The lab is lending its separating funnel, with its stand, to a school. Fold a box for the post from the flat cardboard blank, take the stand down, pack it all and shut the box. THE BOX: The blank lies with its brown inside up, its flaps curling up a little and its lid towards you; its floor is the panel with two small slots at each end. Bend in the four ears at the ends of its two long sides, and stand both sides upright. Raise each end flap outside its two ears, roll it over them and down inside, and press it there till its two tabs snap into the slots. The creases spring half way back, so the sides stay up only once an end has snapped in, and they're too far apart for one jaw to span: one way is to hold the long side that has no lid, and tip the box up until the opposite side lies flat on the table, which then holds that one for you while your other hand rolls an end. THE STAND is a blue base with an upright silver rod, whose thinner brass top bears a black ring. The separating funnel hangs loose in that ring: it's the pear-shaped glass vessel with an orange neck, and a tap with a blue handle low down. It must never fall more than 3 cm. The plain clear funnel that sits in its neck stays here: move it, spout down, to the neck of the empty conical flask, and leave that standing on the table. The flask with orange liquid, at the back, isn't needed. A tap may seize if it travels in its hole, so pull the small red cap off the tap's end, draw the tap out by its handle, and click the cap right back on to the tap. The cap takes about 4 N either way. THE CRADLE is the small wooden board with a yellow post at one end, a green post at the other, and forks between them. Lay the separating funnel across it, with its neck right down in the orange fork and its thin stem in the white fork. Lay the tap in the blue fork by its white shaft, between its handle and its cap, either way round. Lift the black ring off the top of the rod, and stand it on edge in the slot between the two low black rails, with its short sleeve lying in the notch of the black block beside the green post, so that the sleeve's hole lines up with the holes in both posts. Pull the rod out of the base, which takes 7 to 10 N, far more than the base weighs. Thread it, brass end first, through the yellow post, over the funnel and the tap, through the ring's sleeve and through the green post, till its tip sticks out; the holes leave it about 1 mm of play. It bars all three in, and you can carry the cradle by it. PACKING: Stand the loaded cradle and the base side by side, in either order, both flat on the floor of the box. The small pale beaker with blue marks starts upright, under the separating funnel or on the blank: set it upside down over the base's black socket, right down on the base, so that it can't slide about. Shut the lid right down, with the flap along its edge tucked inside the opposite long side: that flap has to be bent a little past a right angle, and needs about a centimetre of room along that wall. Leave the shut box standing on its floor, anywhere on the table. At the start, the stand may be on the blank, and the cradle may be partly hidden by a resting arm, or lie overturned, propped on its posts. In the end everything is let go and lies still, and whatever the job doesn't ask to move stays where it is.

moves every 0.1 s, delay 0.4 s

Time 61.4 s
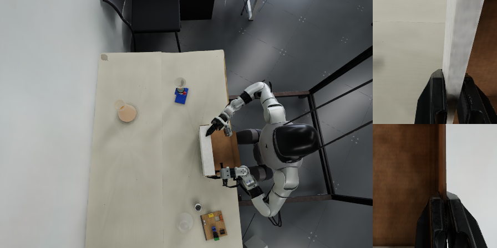C576 R523755294431502428498400499003e591743353 L526773246403524492491501600009e592753210

R501502500
R501502500
R501502500
R501502500
R501502500
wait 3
L500499500500500500516
L500499500500500500516
L500499500500500500512
hold
hold
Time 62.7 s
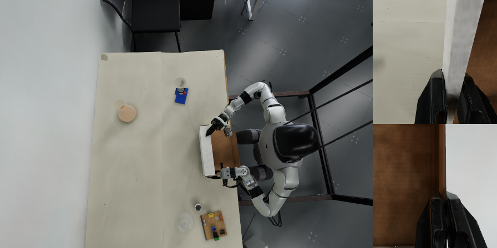C576 R523755294432503427497400499002e591743353 L526773246403524491491501600010e592753210

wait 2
L515498501
L530494501
L537491502
L531489490501499500500
L523489477501497500500e531485485
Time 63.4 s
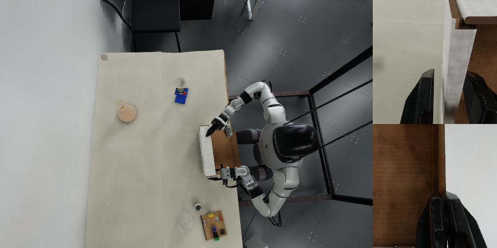C576 R524756294432503427497400498002e591742353 L526773246403524491491501600023e592753210

L516491473501497500500e529483486
L510488471502497502500
L506486467501497503500
L508490464502496501500
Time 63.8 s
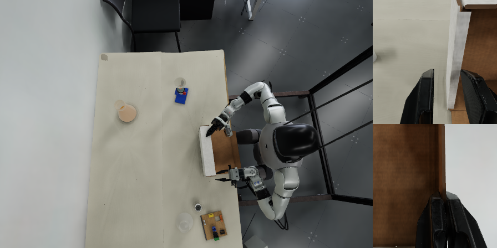C576 R524756294432503427497400499002e591742353 L537770243404525490490502599023e598750206

R493499498499503496498 L507494463503496500505
R487498497499506491498 L506497461503496500505
R484498497499508487498 L505499460502496500500
R483498498499509486498 L503502459502496500500
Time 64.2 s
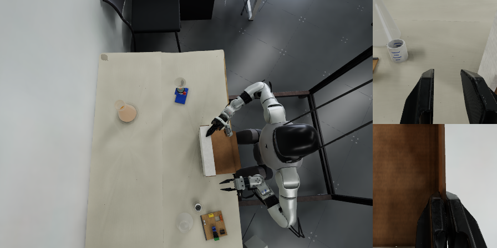C576 R524756294432503427497400499002e591743353 L542767231404525485486503599023e607741201

R483498498499509486498 L502505457501497500500
R483498498499509486498 L502507456501497500500
R484498499498509486498 L502507455
R484498499498510486498 L503508454500497500500
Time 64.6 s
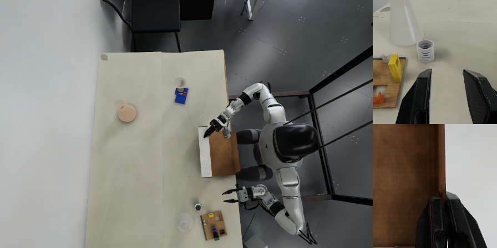C576 R520756292429510431487401499002e589744352 L544766218405526483482501598027e609729197

R484499500497510487498 L504509453499497499500
R485499500497510488498 L505509452499496498500
R486500501497510488498 L505508451499496498500
R488500500497509489498 L505508451499496498500
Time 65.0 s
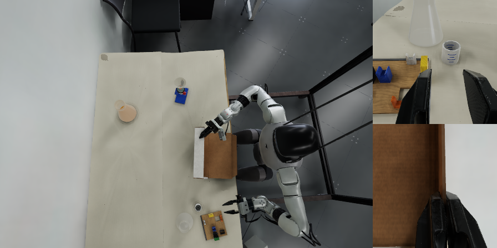C576 R515756291425523438470405501002e585746349 L544767205405525482482500598027e609723197

R488500501496510489498 L506509450498496498500
R488500502496510489498 L506509450498496498500
R488501502496511490498 L505507450498496499500
R488502503494512488498 L504503464498497499500e508509501
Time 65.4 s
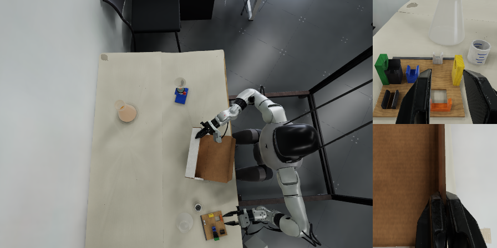C576 R510757292423534446456411507002e580747346 L544770192405526482480498598027e609722197

R487504504493515487498 L504501478498497499500e508505501
R488505504492516485498 L501497489497498500500
R489507505492516485498 L497494494497500501500
R491508506491516486498 L502499493
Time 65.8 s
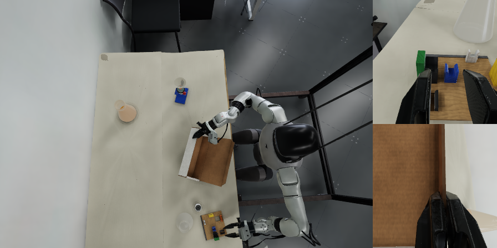C576 R506759292423544455444418516002e574748342 L546773179406527480478497598027e610724197

R492508506491516487498 L502499492
R495508506490517487498 L502499494
R495508507490517488498 L502500497
R496507506489518489498 L502500498
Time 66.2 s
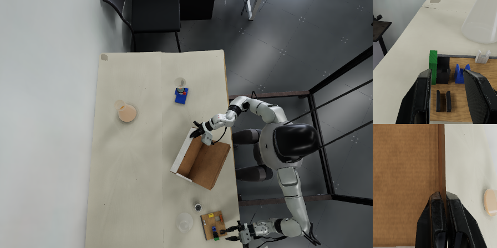C576 R503762294424555465435432533002e569749336 L546773176406527479477497597027e611725197

R497507506488518490498
R498507506488518491498
R499506506488518493498 Le506503501
R501507505488518493498 Le506503501
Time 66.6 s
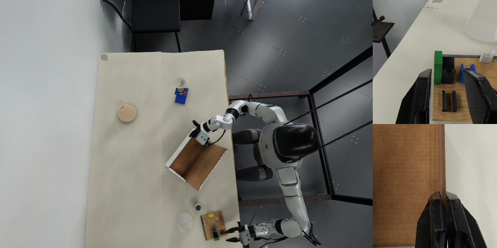C576 R503767296429564471432447550002e567750332 L546773175406528478477499597027e611725197

R503508503488518494498 L498499501
R504509503487518494498 L497498501
R505509502487518495498 L501502500
R502507503489518496498 L502502500
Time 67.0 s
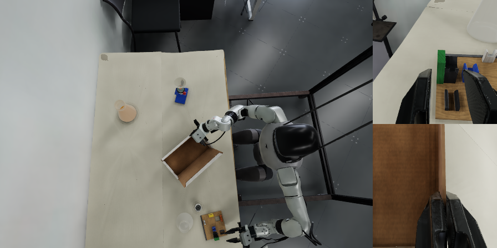C576 R504772298434571477439467572002e566753326 L547773174407528477476499597027e612725197

R500505502491517497498
R494502501493515499498
R491501501495513500498e500501475
R488500500496511500498
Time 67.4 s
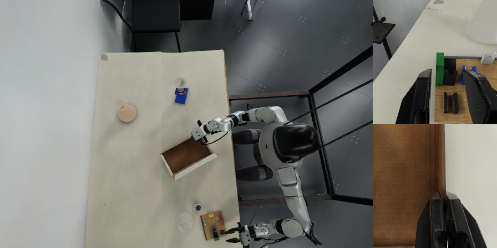C576 R507778298437575478453487587002e569757319 L546772174406527478477499597027e613725197

R486498501497511501498
R474495500499513502498
R463494497501515502498 Le505503501
R458494496502515502498 Le506504501
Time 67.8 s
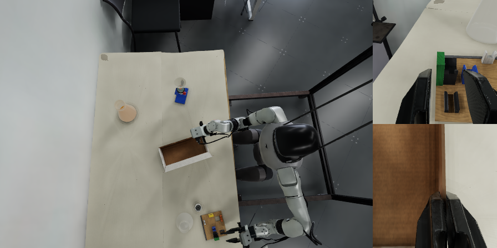C576 R508781298438576481468498595002e570759312 L546772174406527478476499597027e613726198

R472496498502510502498 L498498500
R476496498502508502498 L497497500
R477493496502507502498
R476493494502507502498
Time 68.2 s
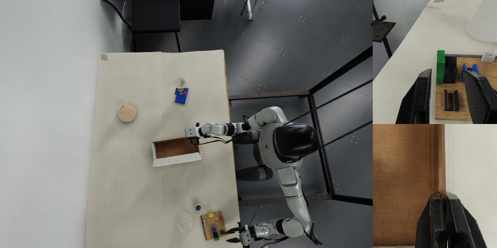C576 R499782297436576489486502599002e566754303 L547773174407528477476499597027e613726198

R479493493502505502498
R482493495502504503498
R484492496502504502498
R486492496502503503498
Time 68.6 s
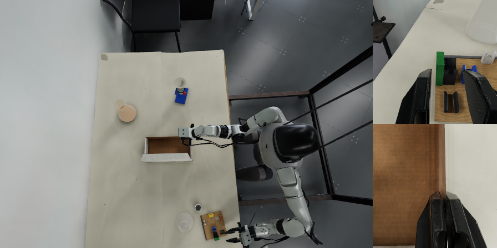C576 R491782298436577497497501600002e561748299 L546773174406527478477499597027e614726198

R487491496502503502498
R489491496502502503498
R491493496502501502498
R494495496502500503498
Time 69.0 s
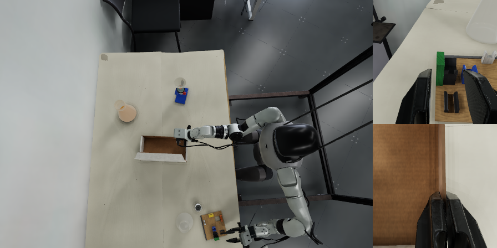C576 R486783297436577501504501600002e557742298 L546772174406527478477499597027e614726198

R495494497502499502498
R497494496502499502498
R497494496
R497494497
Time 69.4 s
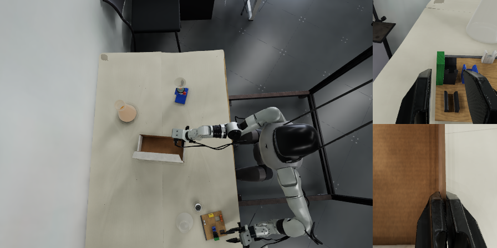C576 R484783297436576503507501600002e555739299 L546773174406527478476499597027e614726198

R498494496
R498494496
R498494496
R498494497
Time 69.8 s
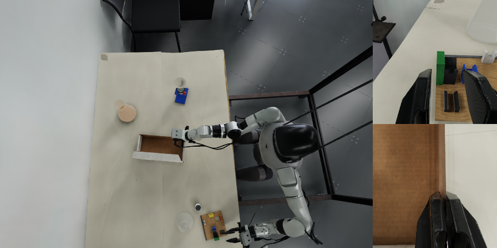C576 R483783297435576503507501600002e554738300 L546773174406527478476499597027e614726198

R498494496
R498495497
R497495499
R497495499
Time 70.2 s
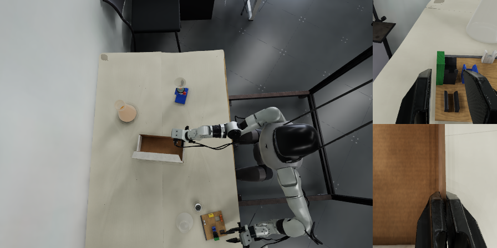C576 R483783297435576504507501600002e555738299 L546773174406527478476499597027e614726198

R497496499
R497496501
R498497501
R498497501
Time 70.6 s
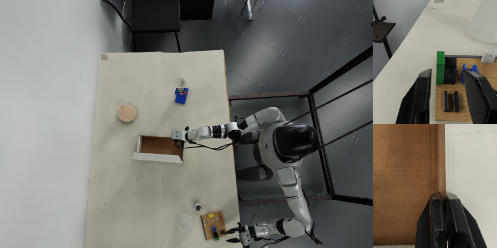C576 R483783296435576504506500600002e555738299 L546773174406527478476499597027e614726198

R498497502
hold
hold
hold
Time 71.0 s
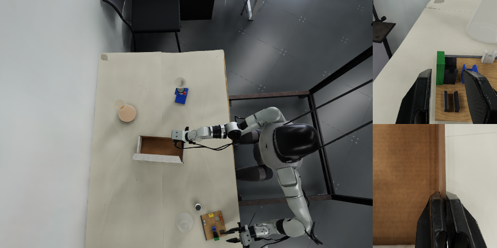C576 R483782296435576504506500600002e554738299 L546773174406527478476499597027e614726198

hold
R500500500500500500524 L490504497
R500500500500500500524 L481509493
R505486499500499500517 L479512492
R510472499 L485514492
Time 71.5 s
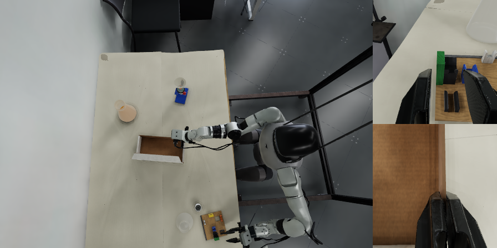C576 R483782296435576504506500600002e554738299 L546773174406527478476499597027e614727198

R514462500501498500500 L487512493
R512476503 L492508496
R514489500501493499517 L492508497
R516497496500486499517 L490509498
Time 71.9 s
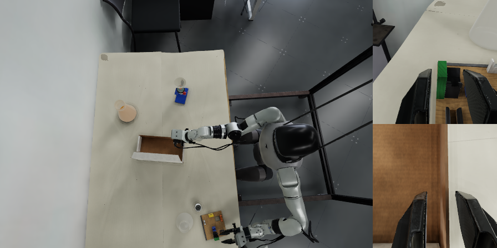C576 R483779295434575503505501600024e555738298 L540775172406526477476498597027e612732198

R519496495501481501510 L490506499
R519493493501478502500 L496503499
R520494489500477502500 L500502501
R520495486499476502500 L500502501
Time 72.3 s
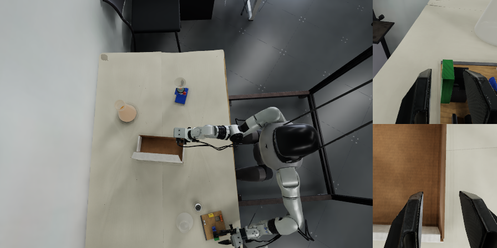C576 R487770295433574499500501600036e557740297 L537778171407527477476499597027e610736199

R522497484498475501500 L499502501500500499473
R522498486498476501500 L499502501500500499473
R516500490498484500500 L500502500500500499485
R514501490498486499500 L500502501501500499491
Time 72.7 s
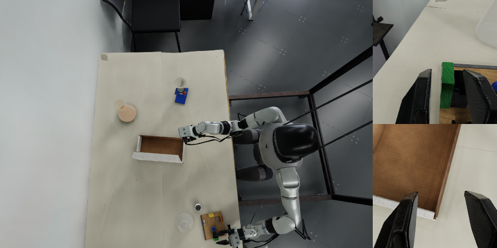C576 R491768295433573486479500598041e558746304 L535779170406526477476499597027e609738200

R513501493498487499500 L500502501501500499491
R513501497499487500500 L500502501501500499491
R509501496498491500500 L501502500
R508501497498493500500e504504503 L501502500
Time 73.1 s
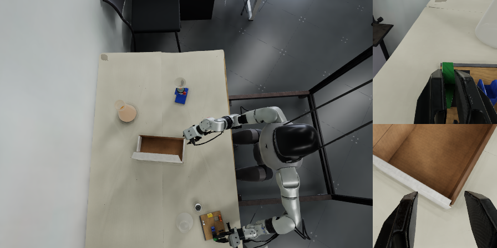C576 R498766291438571466452500588041e560749314 L535779170406526477476499597009e608738199

R508501498498493499500e504504502 L501502500
R507500503499493500500 L501502500
R507500503499493500500 L501502500
R506501503499494500500
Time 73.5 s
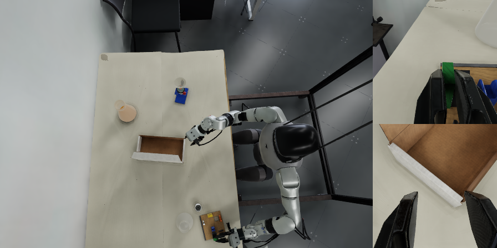C576 R501765288443570457439499579041e560749318 L535779170406527477476500597010e608738199

R504501501499497500500
R503502502
R501502503
R501503504
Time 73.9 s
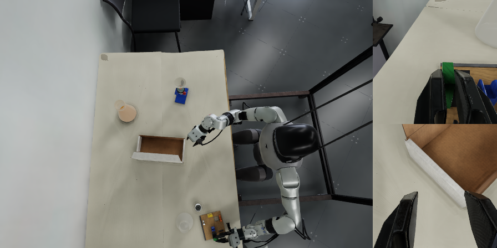C576 R504765287448570451431499573041e561750320 L535779170406527477476500597010e608738199

R500503504498502498500
R500503504498502498500
R500502503
R500501502
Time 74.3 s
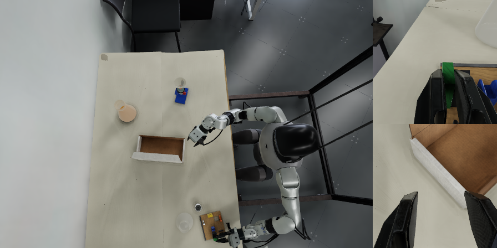C576 R505764287449569450429498570041e561750321 L535779170406527477476500597010e608738199

hold
hold
hold
hold
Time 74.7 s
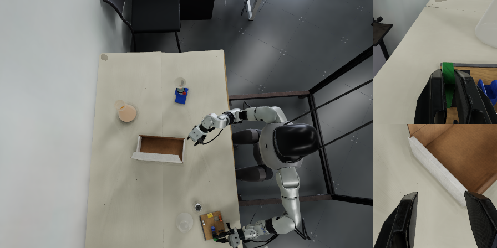C576 R505765288449569449430500571041e562750321 L535779170406527477476499597010e608738199

hold
L503486501
L506472501
L505459503
L497449506500501506491
R508499496504494498500 L486451520499504510491
R515498493508489496500 L480461532499507510491
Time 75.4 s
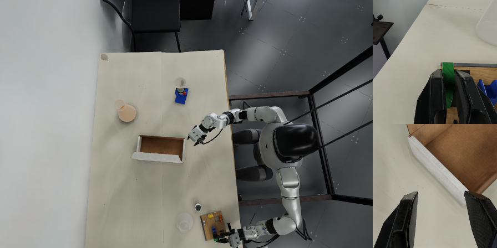C576 R505765288449569449430501572041e562750321 L535779170407528477476500597010e609737199

R515498493509489496500 L481473530500507509491e500493500
R515499492508489496500 L482479531499508508491e501499500
R516499492508489495500 L480482535498509508491
R516498493509489495500 L478482539498510507491
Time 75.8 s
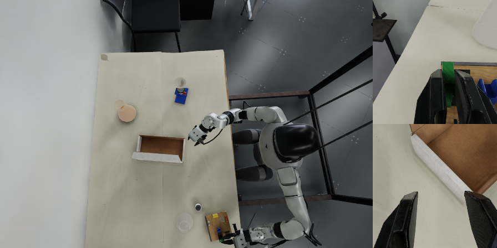C576 R506765287452571449428500569041e561749322 L540770173409534478477501597010e610722197

R517498493509489495500 L481486541498510506491
R518499493509489494500 L483487542498510505491
R516499494509489495500 L483486541499510506491
R516499494509489494500 L483487541499511505491
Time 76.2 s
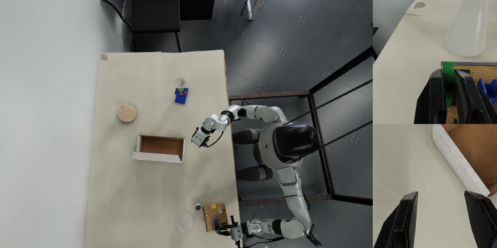C576 R511764285462579451419498559041e558744324 L535767184406532486485499599010e610721197

R517499495509489494500 L483488542499511505491
R516500496509490495500 L484488541499510505491
R514499496510490496500 L485489542499509505491
R513498496510491496500 L484488543499509505491
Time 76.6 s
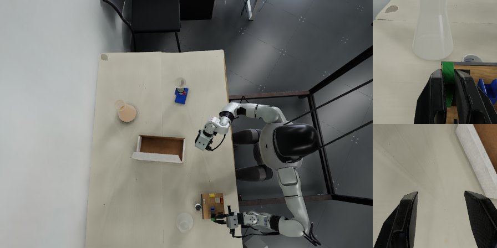C576 R517763282474585455412498547041e555739324 L531767197405532495495499600010e609723197

R513497496509491496500 L485488541499509505491
R509500499506495497500 L486490540499509505491
R504501501503499498500 L487492541499508505491
L487491540500507506491
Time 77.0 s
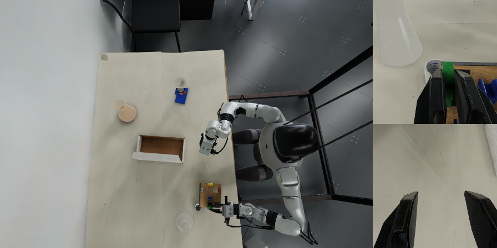C576 R523762279486591461406500533041e553734323 L527767210405532505505499600010e608729197

R498498501 L488491541500507506491
R497497501 L488491540500507506491
R497497501 L488490538500507506491
R498498500 L491489525499504506491
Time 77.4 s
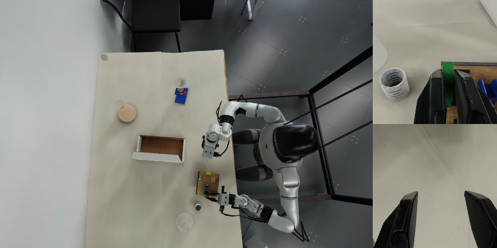C576 R526763279493594466403502526041e551731322 L523769224406532513513498599010e604736199

L491488520500503506491
L491486519500503506491
L490484520501503507491
L491485516501502506491e493510507
